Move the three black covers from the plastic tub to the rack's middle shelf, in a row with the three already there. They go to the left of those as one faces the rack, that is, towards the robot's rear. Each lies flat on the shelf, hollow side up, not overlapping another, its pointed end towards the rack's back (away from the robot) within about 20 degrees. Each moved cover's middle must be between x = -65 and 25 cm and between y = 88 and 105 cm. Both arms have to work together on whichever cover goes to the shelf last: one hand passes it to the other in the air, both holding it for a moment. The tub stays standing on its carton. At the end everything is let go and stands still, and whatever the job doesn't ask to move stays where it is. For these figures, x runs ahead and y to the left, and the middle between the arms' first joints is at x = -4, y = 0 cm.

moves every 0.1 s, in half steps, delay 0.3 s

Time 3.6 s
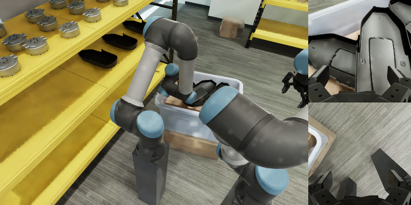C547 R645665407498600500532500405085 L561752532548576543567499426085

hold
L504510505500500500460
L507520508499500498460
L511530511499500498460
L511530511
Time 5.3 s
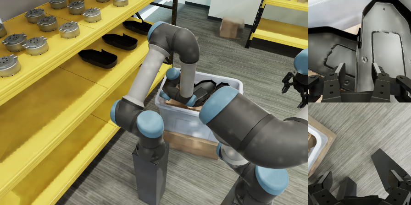C547 R645665407498600500532500405085 L563764535548577542567498426040

L509514507
L507512508
L507512508
L507510506
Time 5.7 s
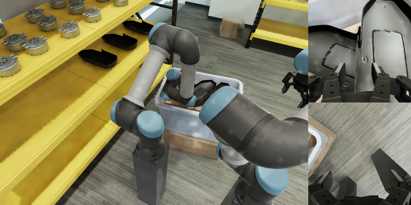C547 R645665407498600500532500405085 L564766535549577541567497426040

L507508506
L507508506
L507508506
L507506506
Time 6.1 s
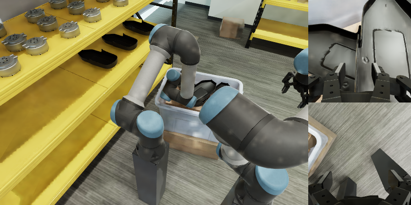C547 R645665407498600500532500405085 L564768536549577541568497426040

L506506504
L506506504
L506506504
L506506504
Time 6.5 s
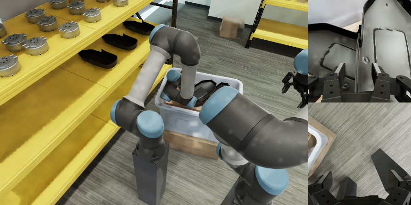C547 R645665407498600500532500405085 L565769536549577541568497426040

L506506504
L506506504
L507506506
L506506504
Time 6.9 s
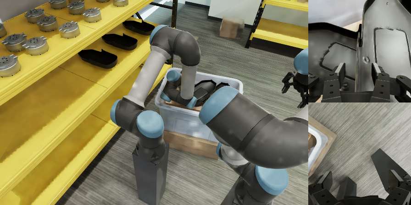C547 R645665407498600500532500405085 L565770537549577541568497426040

L506504504
L506502504
L505500502
L505498502
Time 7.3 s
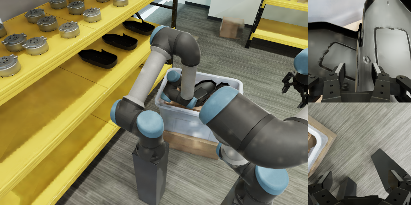C547 R645665407498600500532500405085 L565771537549577541568497426040

L505498502
L503498501
hold
hold
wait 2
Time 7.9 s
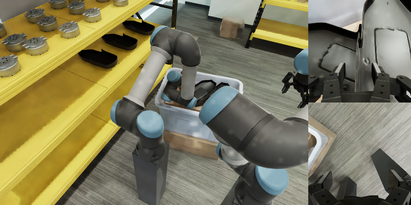C547 R645665407498600500532500405085 L566770537549577541567497426040

L500500500499500498460
L500500500499500498460
L500500500500500500460
hold
L498500501500500500476
L498502501500500500487
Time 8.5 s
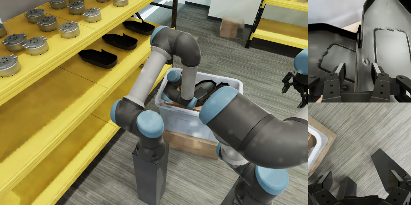C547 R645665407498600500532500405085 L566770537550576541567496426025

L498502501500500500487
L498502501500500500487
hold
L497504499
L497504499
L497504499
L497486499
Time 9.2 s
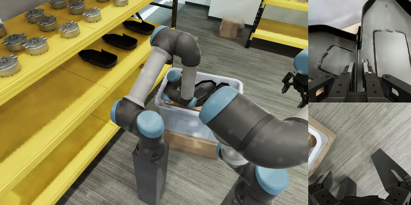C547 R645665407498600500532500405085 L566770537550576542567496426011

L496468500
L493420499
L490378497500498500492
L470348489503492497494
L449332482506488493494
L454368482506488493494
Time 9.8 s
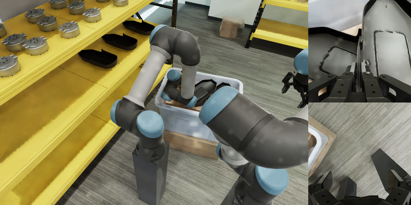C547 R645665407498600500532500405085 L566765537550576541567496426006

L432372476509484490494
L416376469510480487494
L399368463513474484494
L384360458515470483494
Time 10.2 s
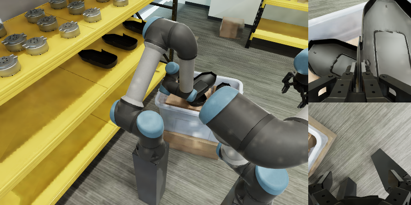C547 R645665407498600500532500405085 L561747535550574545570496429006

L407390467512476487494
L404388465514476486494
L401384463513476484494
L391372460515472483494
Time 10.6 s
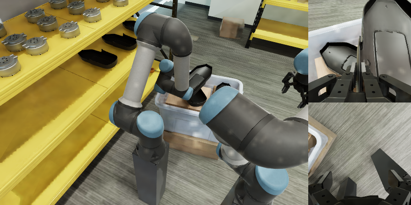C547 R645665407498600500532500405085 L550732531549569554577495436006

L381362456516470481494
L406390465514476486494
L434422475509484490494
L462454485506490493494
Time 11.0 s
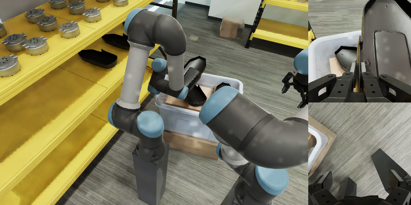C547 R645665407498600500532500405085 L538719527547563562583493444006

L479476491503494497494
L488486496
L493492499
L496494500
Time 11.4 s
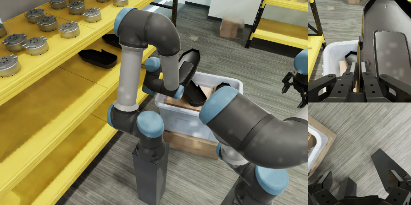C547 R645665407498600500532500405085 L530710524545558567586492449006

hold
hold
hold
hold
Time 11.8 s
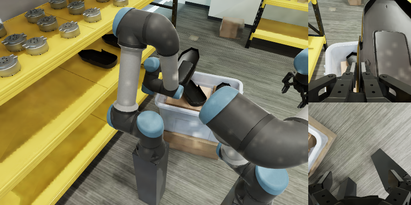C547 R645665407498600500532500405085 L529709524545558568586491450006

hold
L494502502
L477504512500496500494
L445504524500488500494
L406506540500480500494
L361508556500470500494
L315510566500462500494
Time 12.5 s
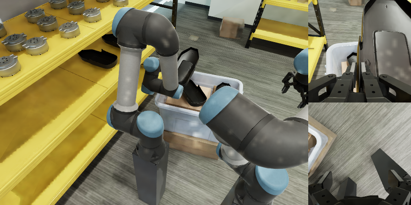C547 R645665407498600500532500405085 L528709525544558569587491451006

L269512568500454500494
L224514564500446500494
L277512545500456500494
L245512532498452501494
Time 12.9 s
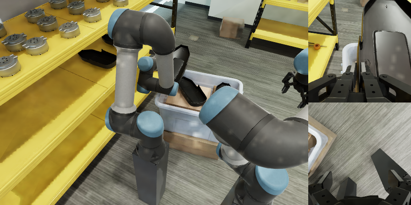C547 R645665407498600500532500405085 L510709531535558574593491463006

L212514513498446501494
L265512506498458501494
L218514487500450500494
L290512483500462500494
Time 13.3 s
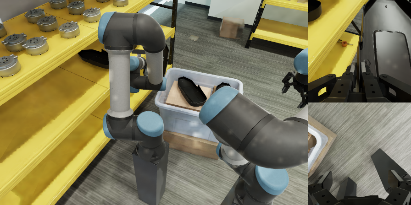C547 R645665407498600500532500405085 L480711537519558580598491483006

L240514461500454500494
L191516429500444500494
L243514436500454500494
L200516399500446500494
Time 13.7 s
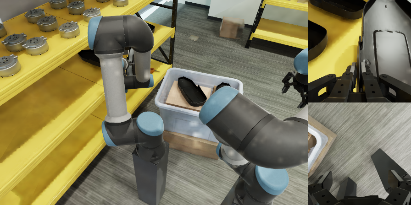C547 R645665407498600500532500405085 L449712536503558582600491502006

L279512417500460500494
L239514377498452501494
L302512401498464501494
L258516354498454501494
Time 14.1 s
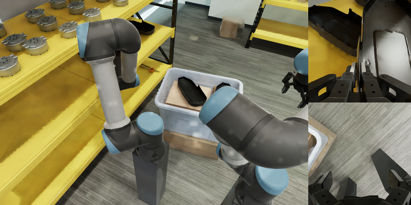C547 R645665407498600500532500405085 L415713527486557581597491523006

L317512384500464500494
L275516334500454500494
L330512368500464500494
L295516318500456500494
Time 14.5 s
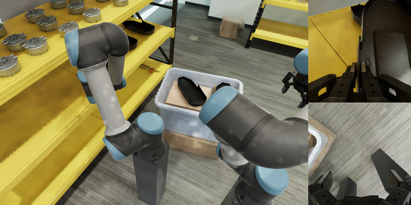C547 R645665407498600500532500405085 L389714513472558577591492540006

L347512357500466500494
L318516306500458500494
L363512348500468500494
L342514301500460500494
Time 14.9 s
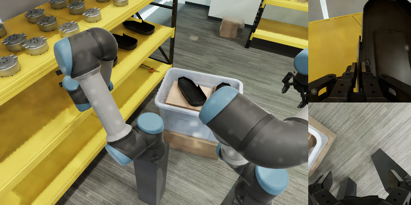C547 R645665407498600500532500405085 L366715494459557571583492555006

L335516263500456500494
L369514303500464500494
L368516275500460500494
L378516269500460500494
